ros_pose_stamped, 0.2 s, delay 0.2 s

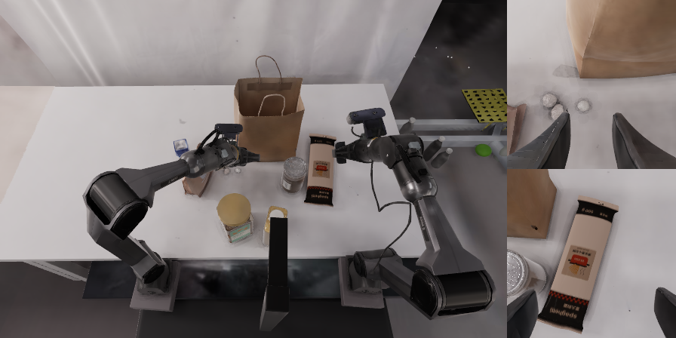R 267 -251 238, 55 8 -83, 14 -99 0, 86. L 316 71 136, 53 -10 -84, -11 -99 5, 29. Camera -183 14 900, 51 0 -86, 0 -100 0
right_pose: {position: {x: 0.2672, y: -0.2509, z: 0.2382}, orientation: {x: -0.954, y: -0.067, z: -0.291, w: 0.022}}
right_gripper: {position: 0.0864}
left_pose: {position: {x: 0.3164, y: 0.0706, z: 0.1356}, orientation: {x: 0.959, y: -0.044, z: 0.278, w: 0.041}}
left_gripper: {position: 0.0291}

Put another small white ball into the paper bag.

right_pose: {position: {x: 0.2671, y: -0.2510, z: 0.2381}, orientation: {x: -0.954, y: -0.067, z: -0.291, w: 0.022}}
right_gripper: {position: 0.0860}
left_pose: {position: {x: 0.3248, y: 0.0699, z: 0.0831}, orientation: {x: 0.957, y: -0.061, z: 0.285, w: -0.007}}
left_gripper: {position: 0.0299}
